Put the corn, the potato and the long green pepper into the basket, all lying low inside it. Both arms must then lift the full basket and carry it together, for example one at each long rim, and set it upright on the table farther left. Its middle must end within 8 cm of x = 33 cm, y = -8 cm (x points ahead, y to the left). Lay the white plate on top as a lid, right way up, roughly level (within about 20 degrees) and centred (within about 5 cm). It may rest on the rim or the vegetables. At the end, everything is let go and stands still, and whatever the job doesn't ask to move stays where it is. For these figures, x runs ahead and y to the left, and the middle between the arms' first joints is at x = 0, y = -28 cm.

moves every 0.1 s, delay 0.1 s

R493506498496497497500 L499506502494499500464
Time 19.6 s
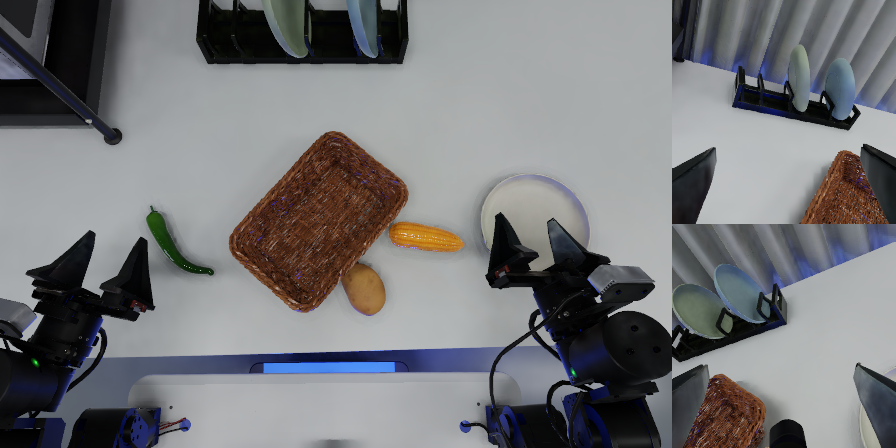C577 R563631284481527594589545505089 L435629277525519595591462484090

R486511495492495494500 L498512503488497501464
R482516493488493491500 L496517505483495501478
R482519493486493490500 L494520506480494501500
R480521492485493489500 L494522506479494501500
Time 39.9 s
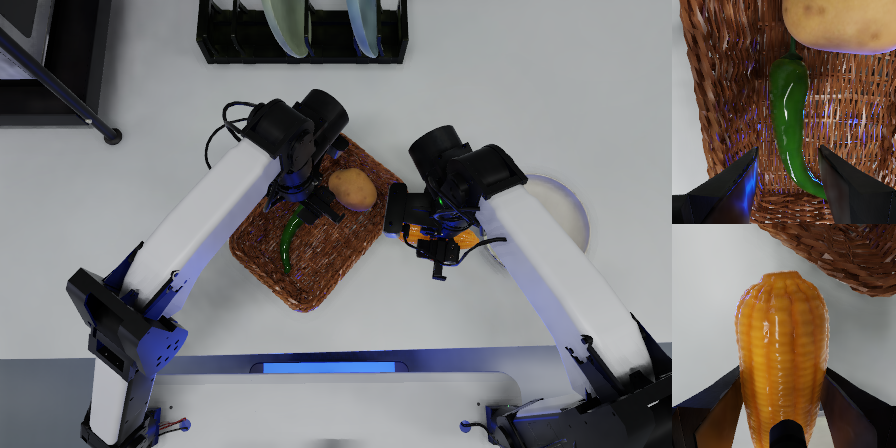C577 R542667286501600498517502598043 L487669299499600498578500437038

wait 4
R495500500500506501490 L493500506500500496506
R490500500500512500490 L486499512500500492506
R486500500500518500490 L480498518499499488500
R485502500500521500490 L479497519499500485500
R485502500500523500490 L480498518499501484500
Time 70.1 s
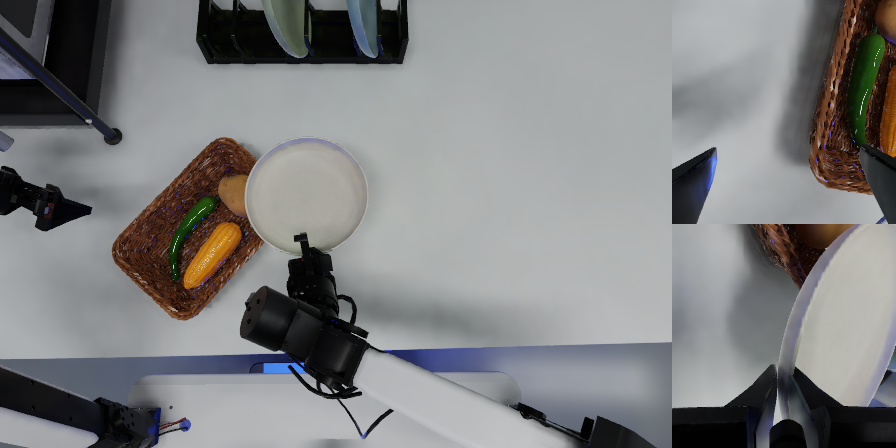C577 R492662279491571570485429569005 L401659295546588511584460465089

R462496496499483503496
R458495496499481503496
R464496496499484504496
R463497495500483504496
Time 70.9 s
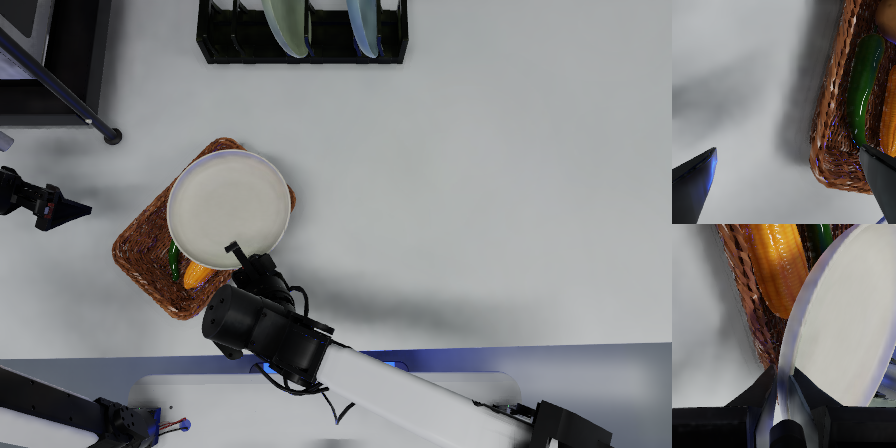C577 R470663276467572561461430560005 L401659295546588511584460465089

R467507496499485504496
R473508496500487504496
R481508497500491504496
R486509498500494504496
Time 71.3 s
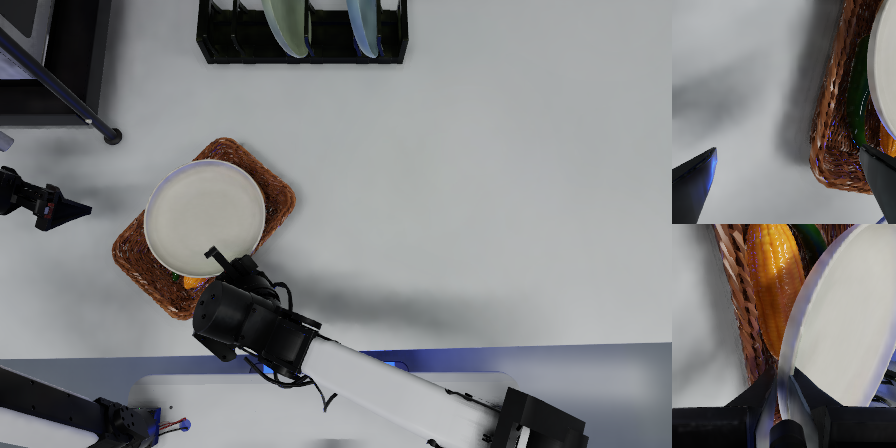C577 R463667275459572556453431555005 L401659295546588511584460465089

R490507498499496503496
R492507497499497503496
R494506496498497502518
R494505496497497501518
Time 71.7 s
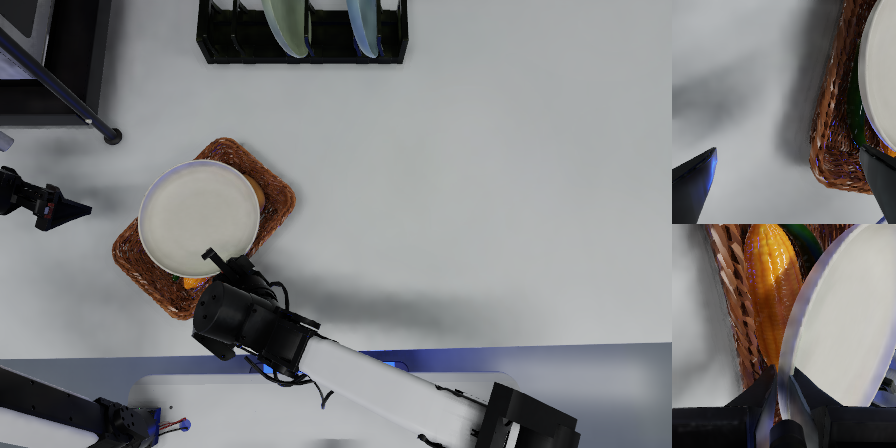C577 R461669276456570557454429553007 L401659295546588511584460465089

R495504496497497501513
R494502496498497502500
R493500496498497503500
R494500496498497503500
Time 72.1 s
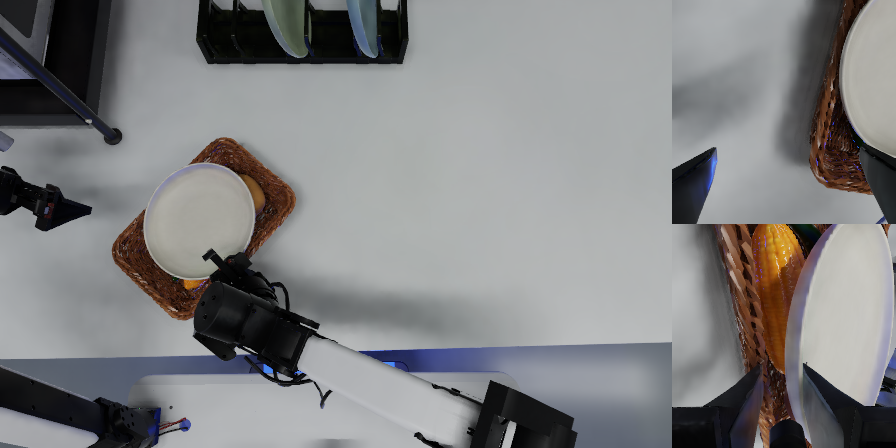C577 R461670276457571556453429553021 L401659295546588511584460465089

R494501496498497503500
R497495492498497502500
R501488488498497503500
R505482484498497503500
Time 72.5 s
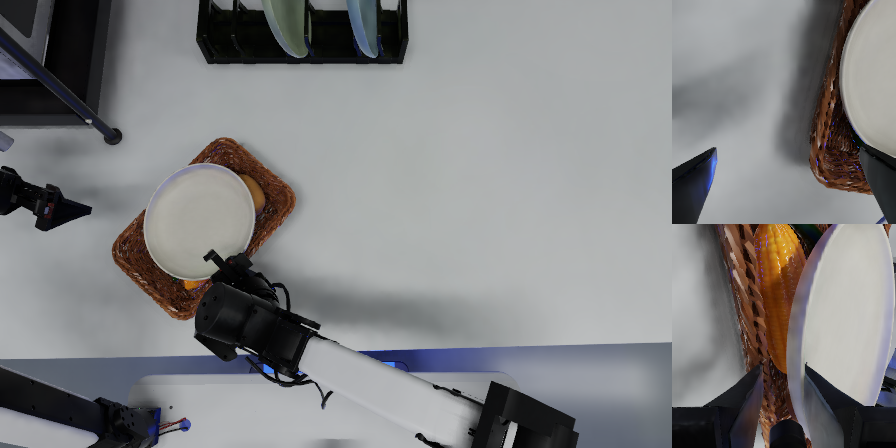C577 R462670275457571556453429553021 L401659295546588511584460465089

R506479482498497502500
R507472482498498502540
R507466482498498502540
R506463485498498502540
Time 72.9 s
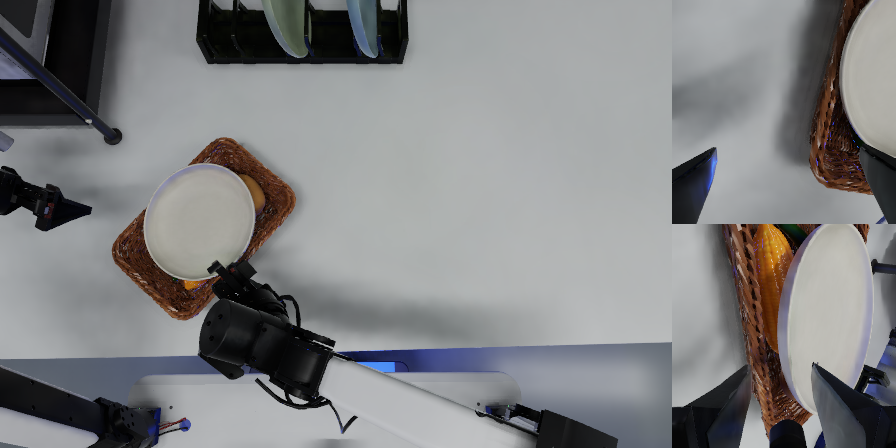C577 R466660270456570556453429552045 L401659295546588511584460465089

R503463487497498502535
R502467489497498502522
R502471489498498501509
R501478490498498501500
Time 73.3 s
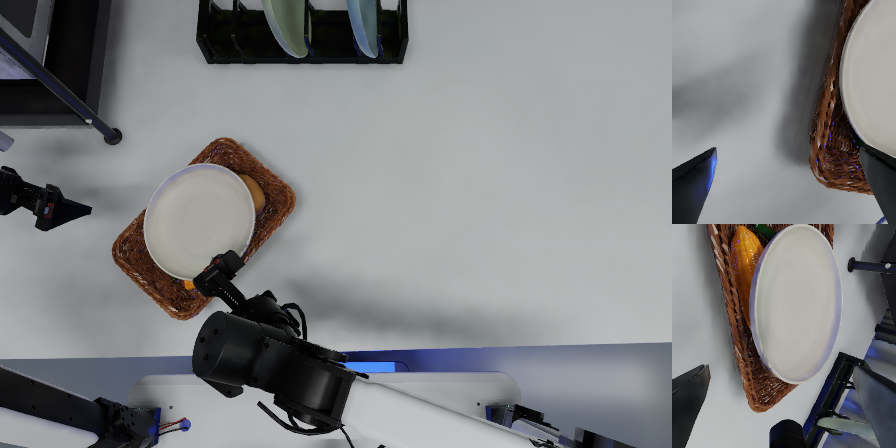C577 R469647266456570556453429553088 L401659295546588511584460465089

R500482492498498502500
R498490494498498502500
R496495495498497502500
R495498496498497502500
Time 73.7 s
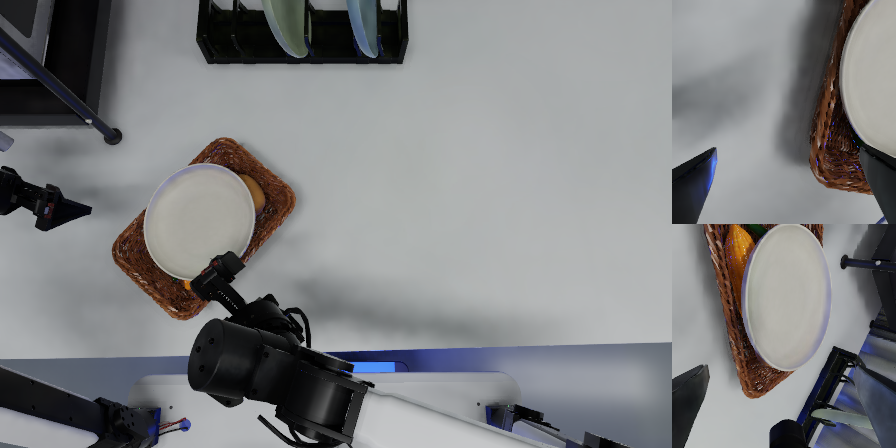C577 R470641265457571556453429553088 L401659295546588511584460465089

R494497496498497503500
R494497496498497503500
R494497496498497503500
R494497496498497503500
R494498496498497503500
R495498497498498502500
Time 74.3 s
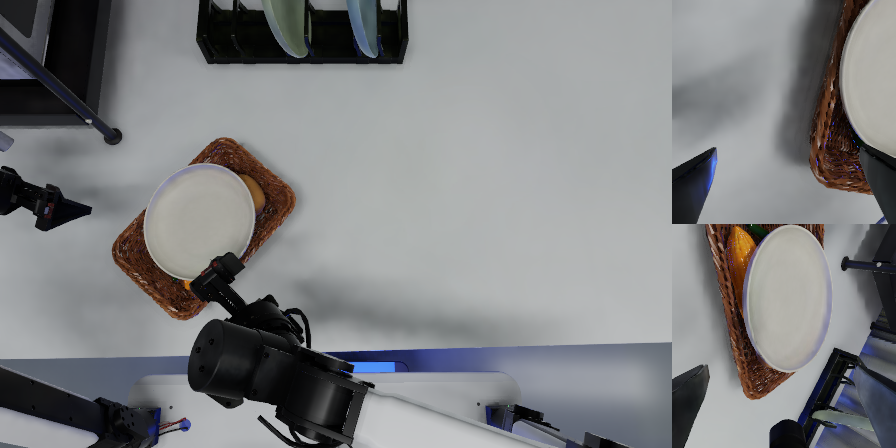C577 R470641265456571555453429553088 L401659295546588511584460465089

R497498498
R498499499
R499501499
R498501498
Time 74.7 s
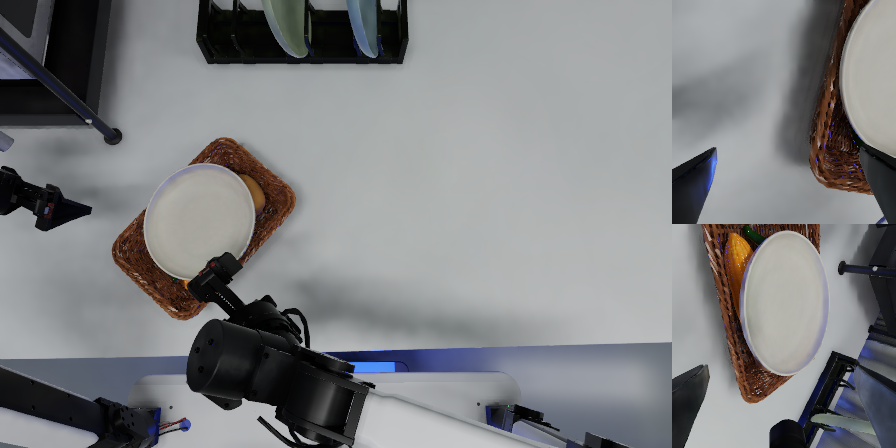C577 R469640264455571555453429553088 L401659295546588511584460465089

R498501498
R498501498
R498501499
R498501499
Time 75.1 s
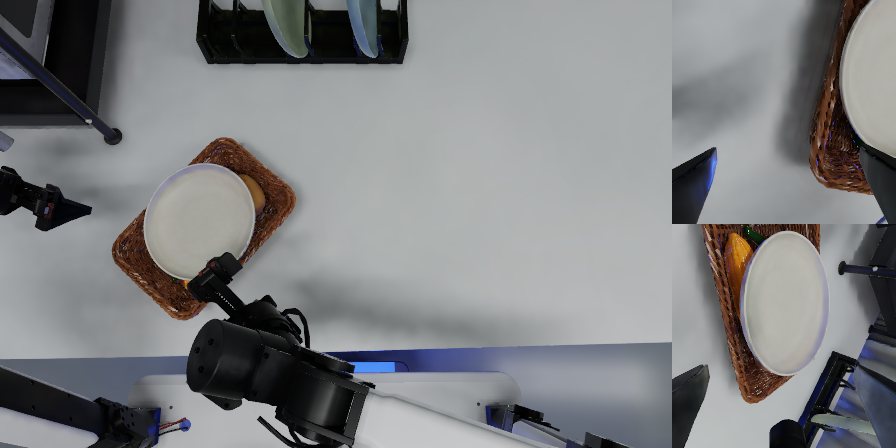C577 R469640264455571555453429553088 L401659295546588511584460465089

R498501498
R498501498
R498501499
R498501499
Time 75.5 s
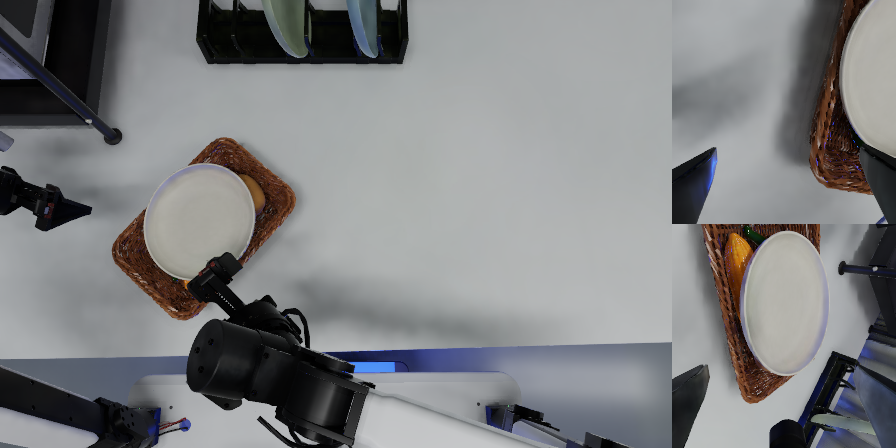C577 R469640264455571555453429553088 L401659295546588511584460465089

R498501498
R498501498
R498501499
R498501499
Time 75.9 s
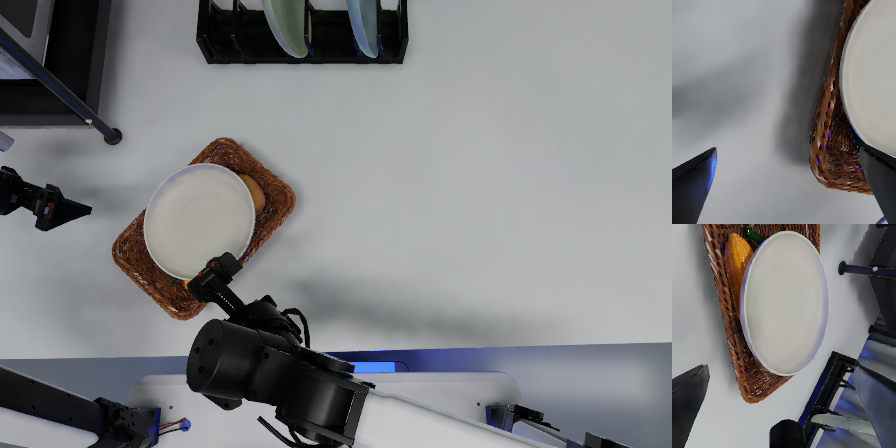C577 R469640264455571555453429553088 L401659295546588511584460465089

R498501498
R498501498
R498501499
R498501499
R498501498
R498501498
R498501498
R498501499
R498501499
R498501498
done
